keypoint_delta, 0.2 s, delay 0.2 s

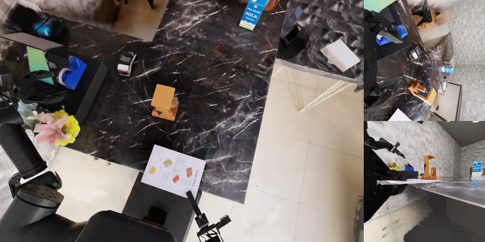R 38 1023 -140, -45 14 88, 5 99 -13, 8. L -502 742 345, 62 57 53, 64 1 -77, 103. Camera 1038, 0 97 23, 100 0 0

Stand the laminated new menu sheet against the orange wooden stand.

R501500500500508499500492501
